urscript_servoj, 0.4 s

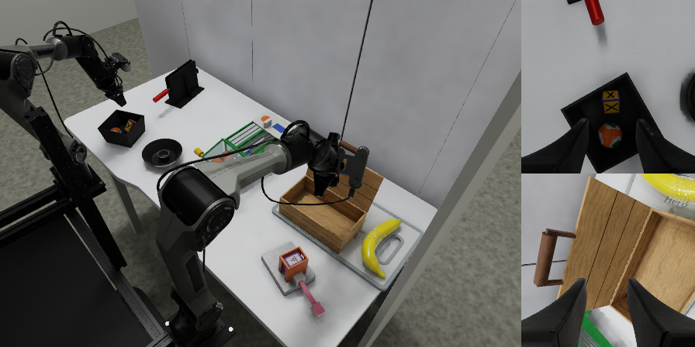R joints -2 88 -70 1 35 65, 424 -304 217, 65 0 -76, -71 -36 -61, 35. L joints 36 74 -48 -10 54 44, 231 422 152, 28 -1 -96, -3 -100 0, 43. Camera -122 -603 836, 48 49 -73, 72 -70 0
servoj([-0.0384, 1.5445, -1.2154, 0.0140, 0.6073, 1.1269]) # right
rq_move(165) # right
servoj([0.6302, 1.2970, -0.8386, -0.1682, 0.9409, 0.7723]) # left
rq_move(145) # left

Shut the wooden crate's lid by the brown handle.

servoj([-0.0246, 1.6146, -1.3406, 0.0750, 0.5768, 1.2969]) # right
rq_move(166) # right
